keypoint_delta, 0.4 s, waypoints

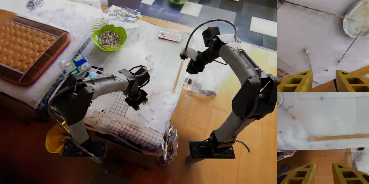R 255 659 521, -37 91 21, 39 -5 92, 20. L 11 782 370, 27 96 -7, 75 -17 64, 26. Camera 849, 0 87 50, 100 0 0

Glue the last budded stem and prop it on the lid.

R534444469497497532531494536 L509522489489504484498496486
